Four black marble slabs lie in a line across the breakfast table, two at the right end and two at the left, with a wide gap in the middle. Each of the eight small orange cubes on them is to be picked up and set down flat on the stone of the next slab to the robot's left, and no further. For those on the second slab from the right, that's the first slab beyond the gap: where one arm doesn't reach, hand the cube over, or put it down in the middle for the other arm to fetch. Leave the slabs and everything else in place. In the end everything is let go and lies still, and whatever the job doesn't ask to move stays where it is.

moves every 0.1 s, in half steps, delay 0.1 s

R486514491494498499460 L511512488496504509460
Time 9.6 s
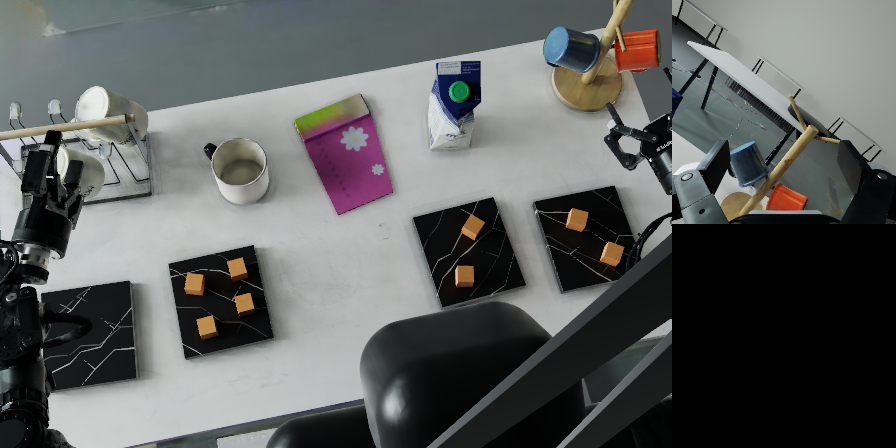C568 R607786422466500594576442528089e634763301 L400789399515502599494400503089e406762282

R472526480490496500460 L523524476494510517460
R459538471485494501470 L530536463491512523470
R456544468482494500490 L531542460488514526489
R467532475486496499500 L523530468492510519500
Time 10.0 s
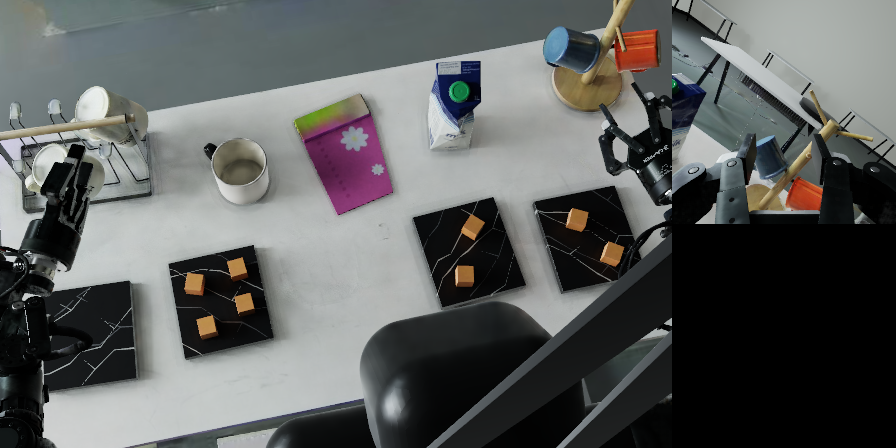C568 R601792418463508593575444535049e635762299 L405794394522509597508401507049e405761279

R465530474488496499500 L521530470494510519500e493500474
R457540471484494499500 L533538462490514527500e492500472
R465532474488494499500 L521532470492508519500
R469532475488496499500 L521530470492508519500
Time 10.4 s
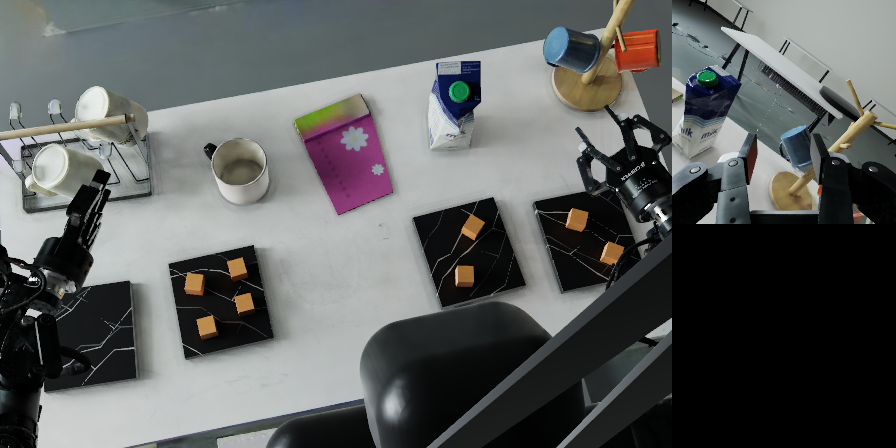C568 R594799413460518590574447543048e636761297 L412801388528519594524404512048e403760274

R461544471484496499500 L528540465491512525500
R466536476488496499500 L523534470492510519500
R468536477487496501500 L520536472492510519500
R463548474484494501500 L527544467491514525500
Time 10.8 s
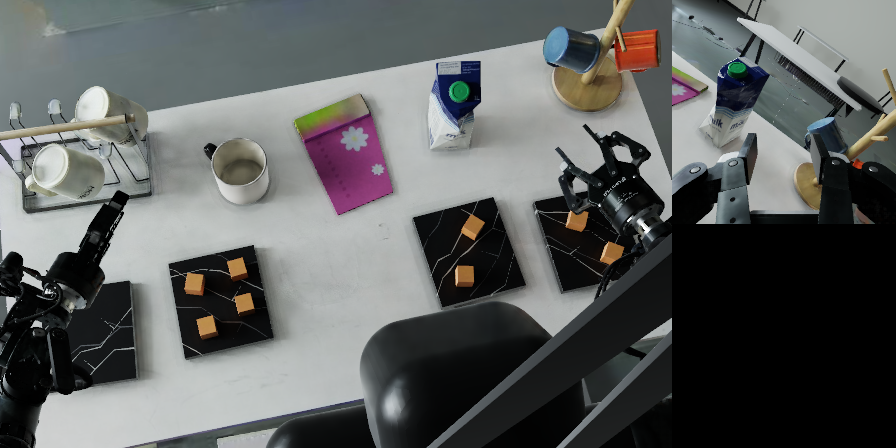C568 R587806408458526587572451549048e636762296 L417808382531528591539409515048e402758272

R466538476486494499500 L522536474492510519500
R468538479488496499500 L519536476492510519500
R462546478485494501500 L525548469491514525500
R469540481487494501500 L519536476492510519500e500504490
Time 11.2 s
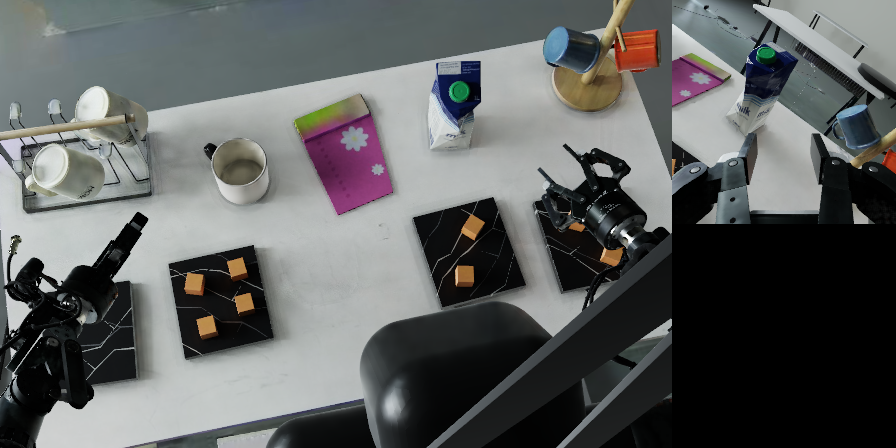C568 R581816403456535582570457556048e635763297 L422817376534539586555418516048e401757270

R473538482488496499500 L519536477492510519500e502506492
R470552477484496499500 L524548472491512525500
R471542482488494499500 L523540476492510517500
R473542484486496499500 L525540479492512519500
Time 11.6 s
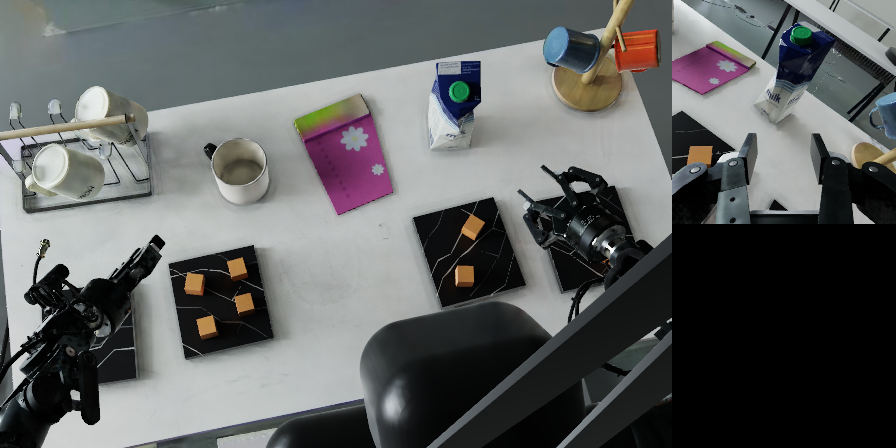C568 R575825398453544577568462563048e633766298 L426826371533549580568429516048e401758270

R470552479482496498500 L526552473490514529500
R475534484487496501500 L522532482492510517500
R482528490487496501500 L519524488493510515500
R479538485484494499500 L518534483490516527500
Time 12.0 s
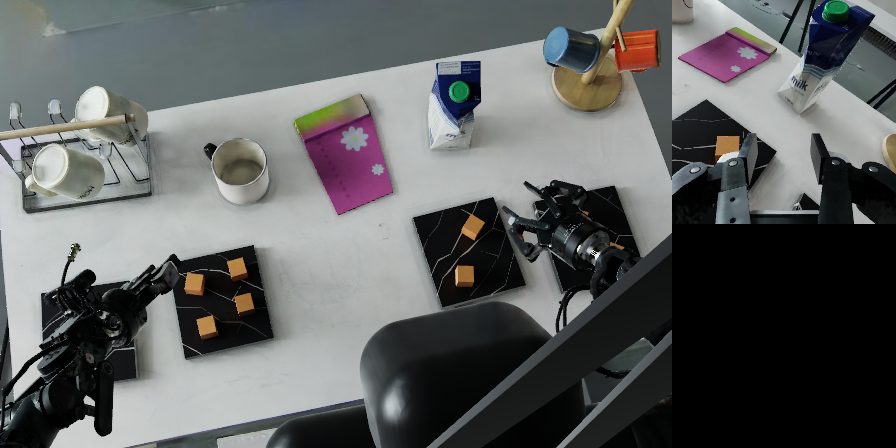C568 R570834395451551570566469569048e631769300 L430834367531559574579441514048e401758271

R475540482480492500500 L525536481489518530500
R477536485480494500500 L522532484489518530500
R484528490482494498500 L521526486488518528500
R484524490482494500500 L519522488488518528500
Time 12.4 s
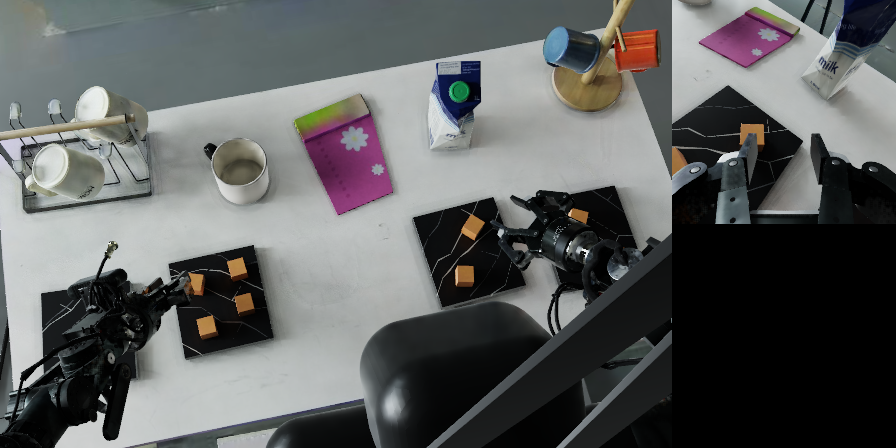C568 R565842391448561560562479575048e628770303 L433841363525572565592461508048e402758274

R492512498488496499500 L513510497494510517500
R491512496488496499500 L513508497494510517500
R491516494486496499500 L510514492491514523500
R491512496488496499500 L513508497493512515500
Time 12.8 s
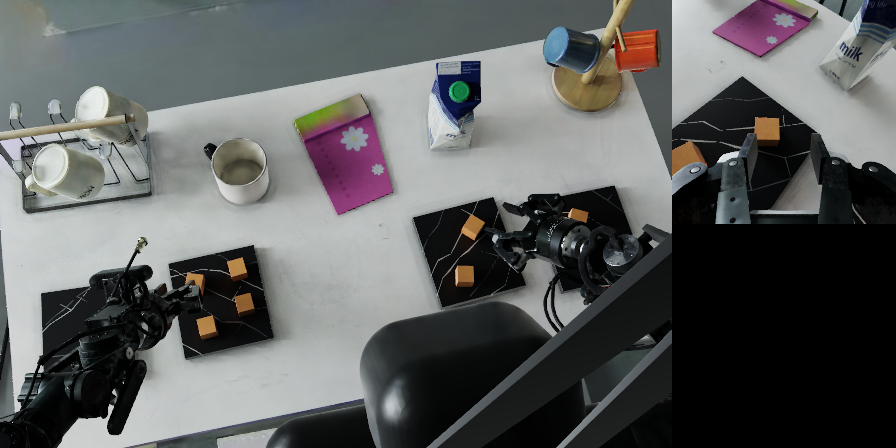C568 R563845389447567551559487579048e626770307 L435845361517579558597478501048e403757277

R492508498488496499500 L509506498494510517500
R493510496486496499500 L507510495493512523500
R494508499488496499500 L513508497492512519500
R493508496490496500500 L513508499492512517500
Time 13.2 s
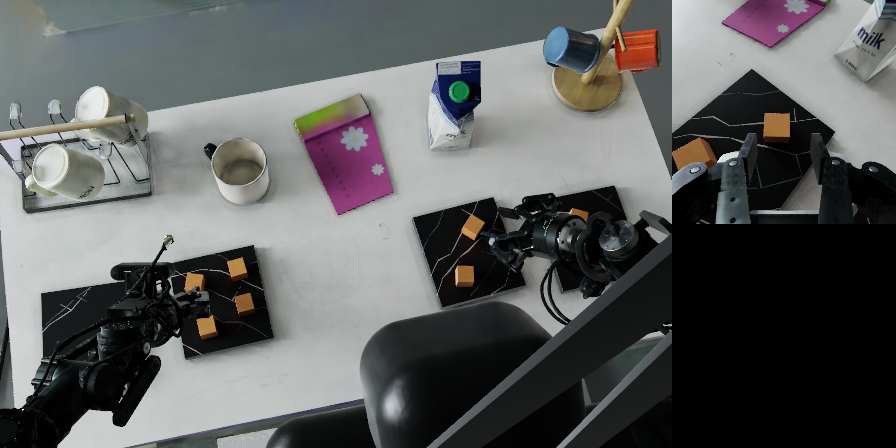C568 R562848388446572543557494582048e624770311 L435847359510584553600492495048e404757281

R493510496488496499500 L509508496494512519500
R495508497492498500500 L509504498496508509500
L508500500
hold
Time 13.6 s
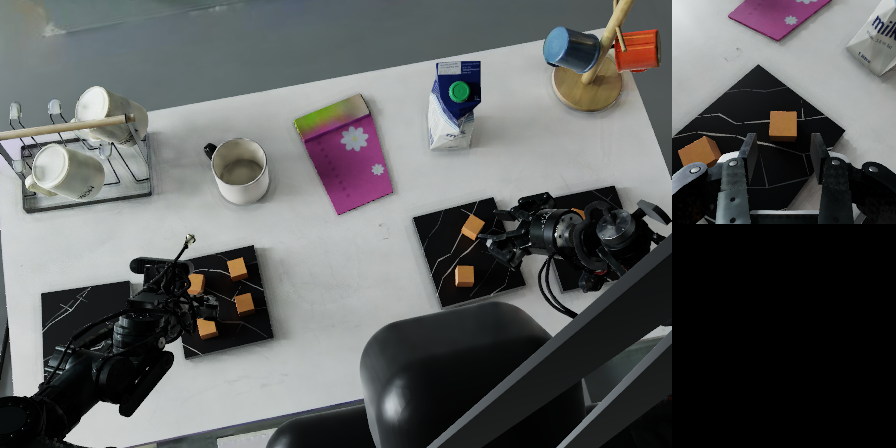C568 R561849388445575537555499583048e622770314 L437848359505587549599501488048e405758284

hold
hold
R483520511 L504522519
R467542520 L510544539
R464538517 L513542537
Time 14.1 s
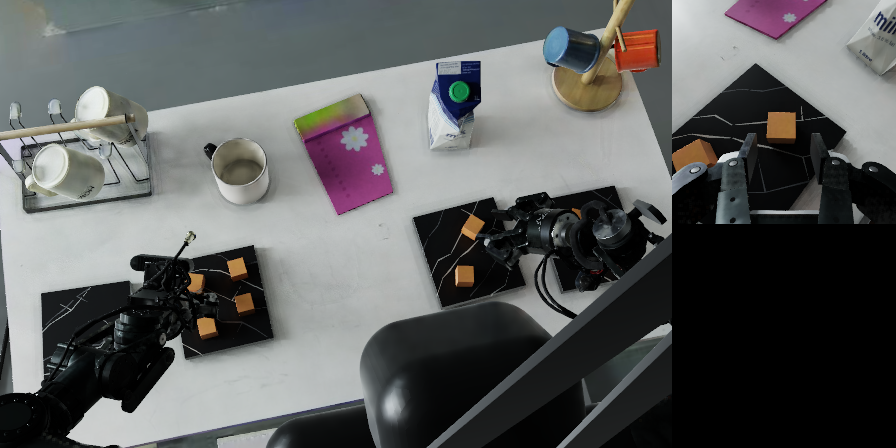C568 R559852389445575537556499583048e620771315 L437851361505587549599501489048e407759286

R473528513 L512530529
R486516509500500500466 L506516518500500500466
R491508504500500500466 L504508509500500500466
R495502503500500500478 L503504505500500500479
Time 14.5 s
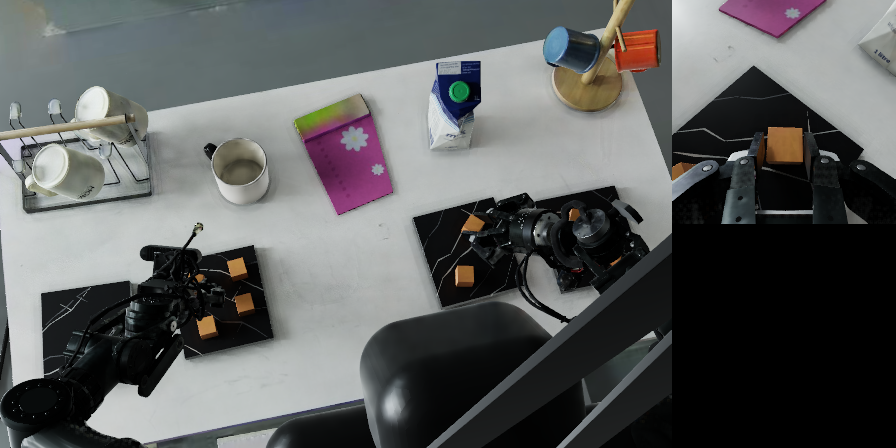C568 R555857391445575537556499583033e614775318 L438856366505587549599501489032e411764290

R498502502500500500486 L500502500500500500487
R500486500500500500486 L500486498500500500487
R502470498500500500486 L500470498500500502487
R496444499 L492444500
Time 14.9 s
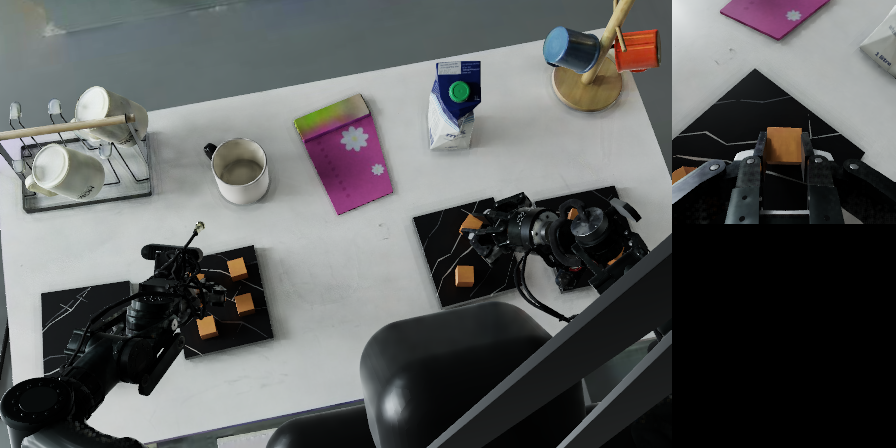C568 R554856391445575537556500583029e614774318 L439855366505587548599501488028e411763290

R491430496e537462500 L484428501
R491454496e524472503 L483452503
R500486500 L491482504
hold
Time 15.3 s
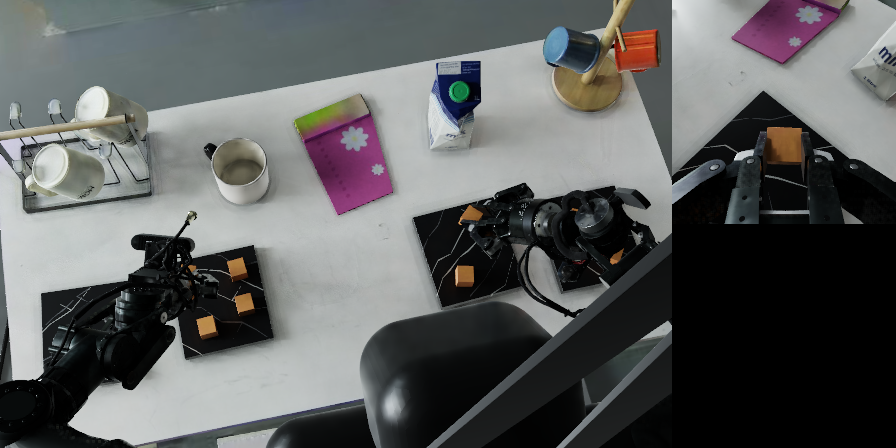C568 R553846391445575537556500583029e619770318 L437845366505587549599501488028e407757289

hold
hold
R474498486 L471498494
R449498471500502500490 L441498488
R453498472 L445502488
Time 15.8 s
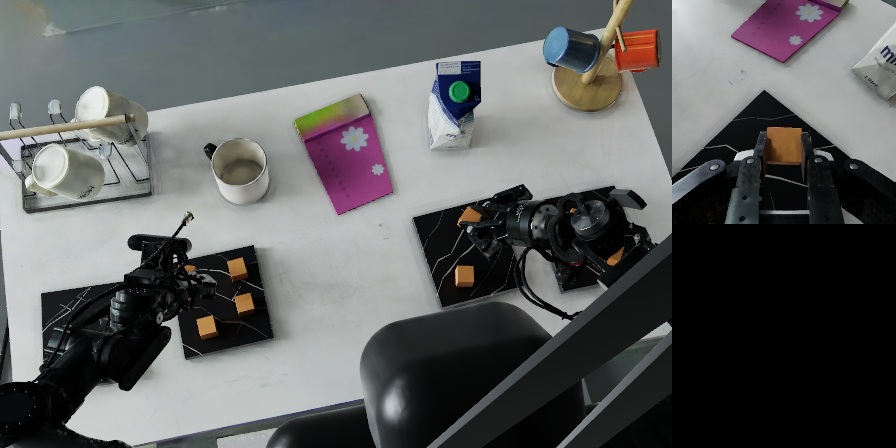C568 R550846389446575538556499583029e619770317 L435845366506587549599500487028e407756288

R454498474500502502490 L445502488
R447498470 L439500487
R427496458500500502490 L418500483
R450496473 L444500486
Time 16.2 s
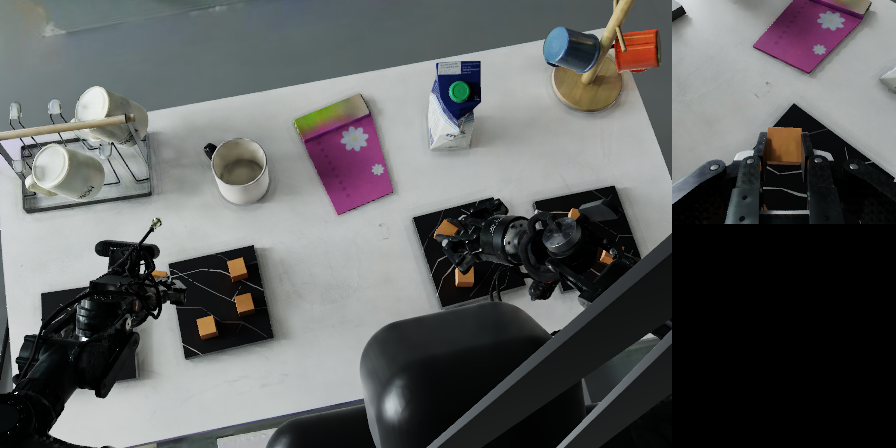C568 R540846384447575539558499581029e617774316 L423845363506587549599500488028e404753284

R450496473500502502490e489506506 L445500488
R445498470e482508506 L437500487
R429496458500500502490 L420500483
R450496473 L446500486
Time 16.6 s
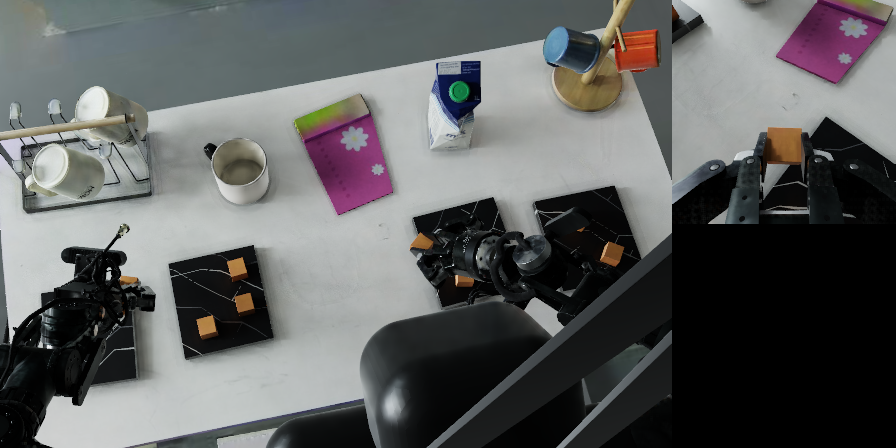C568 R530846378448575540560499580029e614776316 L412845361506587549599501488028e402751281

R451498471 L450500487
R445498468500504500490e473510513 L444502486
R429496458e466510515 L428502485
R450496473 L451500490
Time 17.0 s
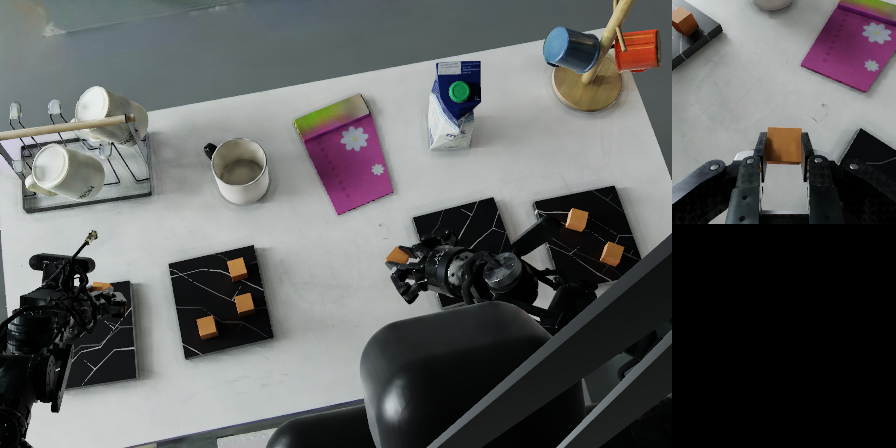C568 R519846372448575541562499579029e608780317 L401845358506587549599501488028e401750279

R452502476500500502490 L457504489
R445510470500504500490 L455510489
R439514460e456516507 L450514487
R450528467498504502490e461508510 L461520490
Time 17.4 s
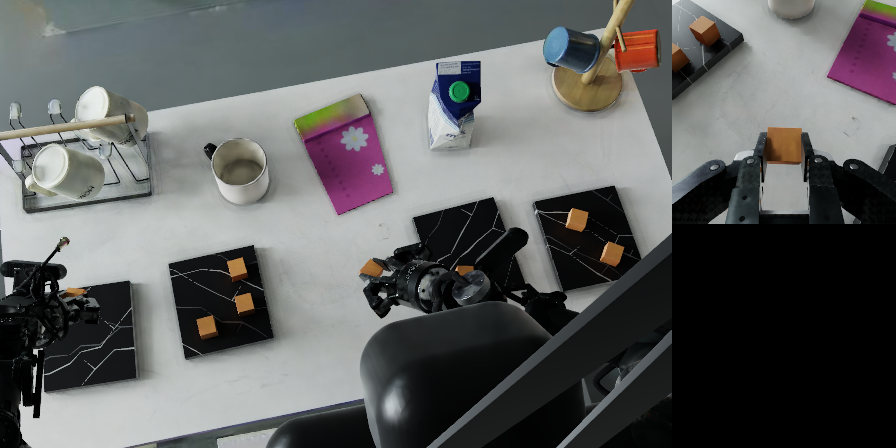C568 R509847366449575542563499578029e601784317 L391845356505587549599501489028e401751279

R464534484 L467524491
R474532486500502500490 L475524493
R486528491500504500490 L487526495
R495528495 L497526497
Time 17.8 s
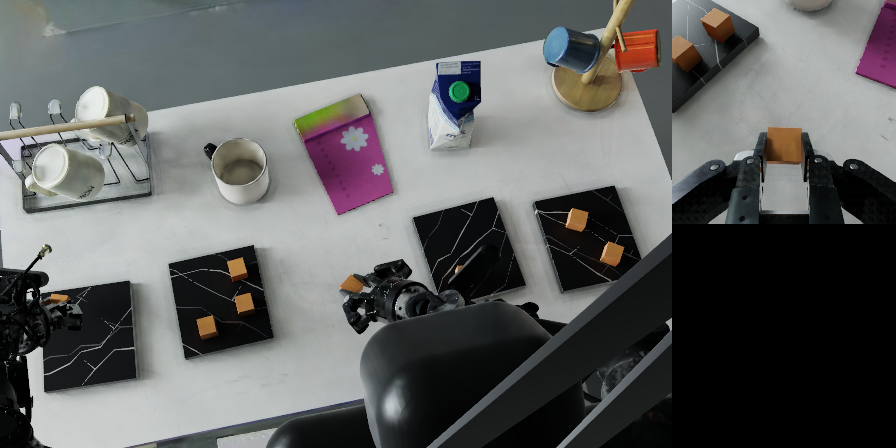C568 R502853362449575543564500577029e595786318 L385849355504587549599501489028e403754281

R498526498 L502524498
R498520498500502500490 L500518498
R498512498 L500512498
R498510498e496496509 L500512498
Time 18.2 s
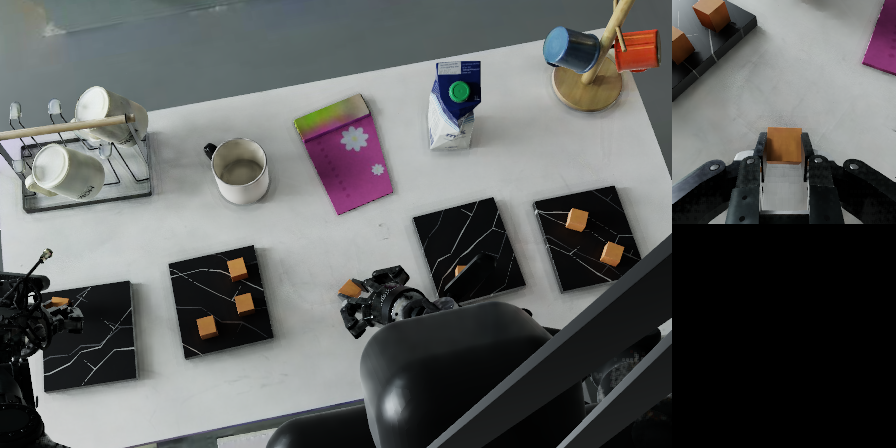C568 R502857362450575544566500576029e593787317 L384853355504587549599501489028e405757283

R498512500e496494509 L502514498
R502514502 L502516498
R500512502 L502514498
R498508500500502500519 L502510498500502498520
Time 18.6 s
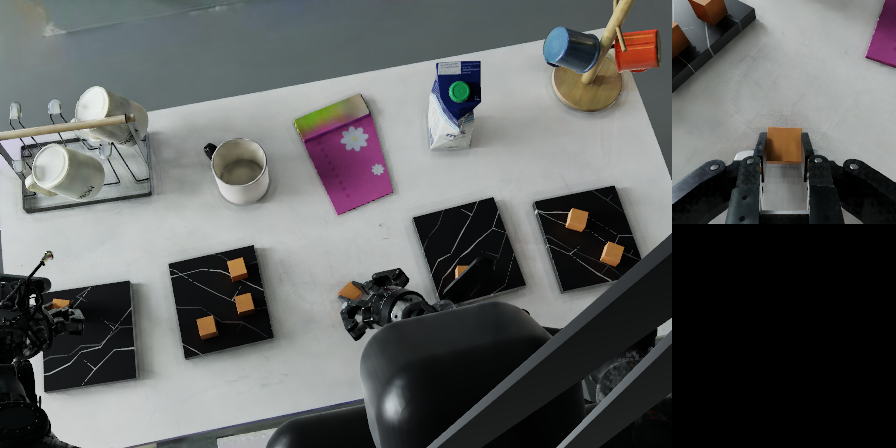C568 R502860362450575544566499575029e592787317 L384855355504587549599501489028e406759284

R498506498500502500519 L502508498500502498520
R498504498500500500514 L500506498500500500515
L502504498
hold
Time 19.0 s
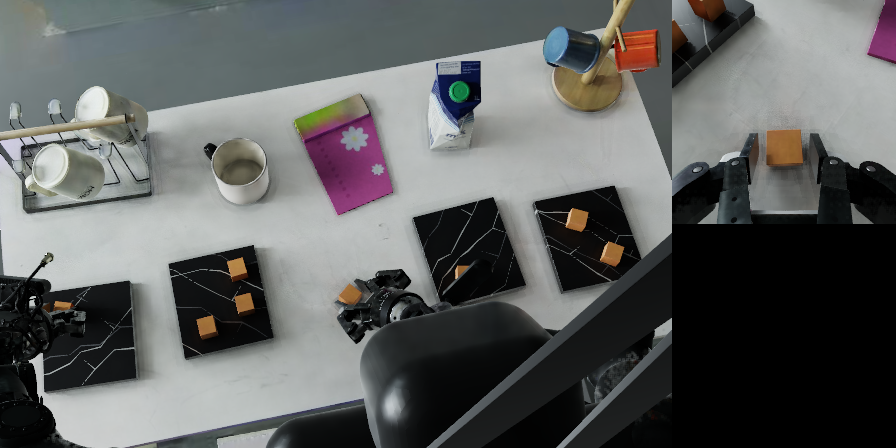C568 R502861362451575544566499575046e591787317 L384856355505587549599501489046e406760284

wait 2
R500476500 L502480500
R500454500 L502458500
R519432506500492498500 L523444497497516503500
R541424509497482493500 L548442494494530507500
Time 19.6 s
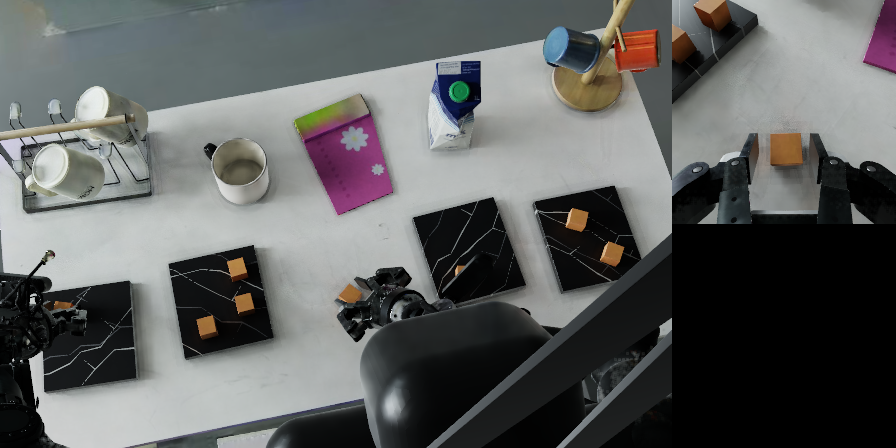C568 R502855361451576543565500576046e594785318 L386852354507587548599500486046e404756282

R562448517499482494500 L561462492494530507500
R572476519501486494500e563434532 L560482494495524505500
R579494515500488492500e559430529 L563494491495524505500
R549492512501492494500 L540496496497514503500
